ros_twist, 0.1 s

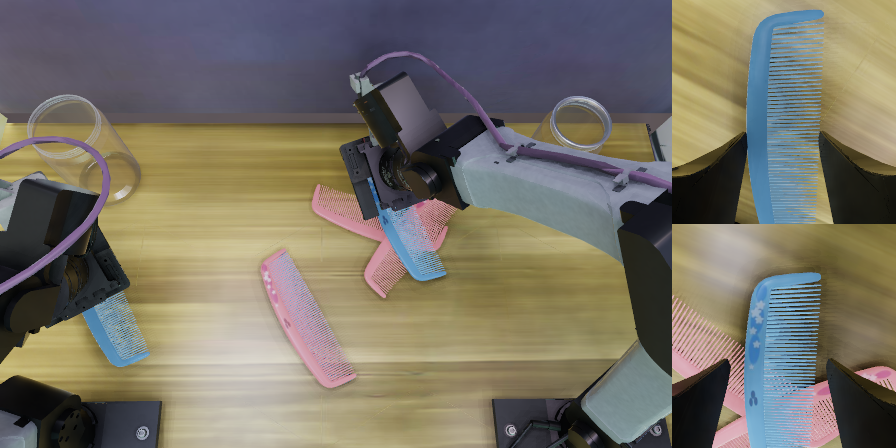R 315 -88 23, 42 17 -89, 36 -93 0, 72. L 175 296 57, 43 25 -87, 49 -87 0, 53. Camera 2 -1 717, 36 -1 -93, -1 -100 1

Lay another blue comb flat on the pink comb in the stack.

right_twist: {linear: {x: 0.003, y: -0.002, z: 0.005}, angular: {x: 0.00, y: 0.00, z: 0.00}}
right_gripper: {position: 0.073}
left_twist: {linear: {x: 0.000, y: 0.000, z: 0.000}, angular: {x: 0.00, y: 0.00, z: 0.00}}
left_gripper: {position: 0.043}
